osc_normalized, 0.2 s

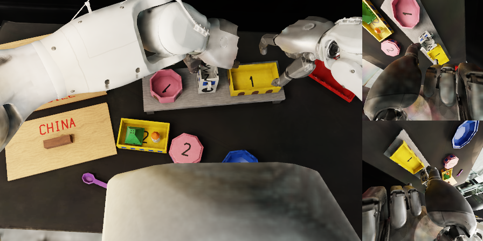R 506 -158 173, -1 9 -100, -97 -25 -1, 67, tips -63 -52 202, -62 -132 203, -28 -75 100, -8 -78 93, 10 -86 82. L 504 -10 176, 32 9 -94, 28 -96 1, 58, tips -53 63 198, -53 134 199, -26 77 97, -6 79 93, 13 86 84. Camera 175 37 783, 30 2 -96, 6 -100 0

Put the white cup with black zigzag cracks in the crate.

[0.000, 0.000, 0.000, 0.000, 0.000, 0.000, -0.43, 0.000, 0.000, 0.000, 0.000, 0.000, 0.000, 0.000, 0.000, 0.000, 0.000, 0.000, 0.000, 0.000, 0.000, 0.000, 0.010, -0.003, -0.131, 0.000, -0.011, -0.009, -0.19, 0.000, 0.000, 0.000, 0.000, 0.000, 0.000, 0.000, 0.000, 0.000, 0.000, 0.000, 0.000, 0.000, 0.000, 0.000]
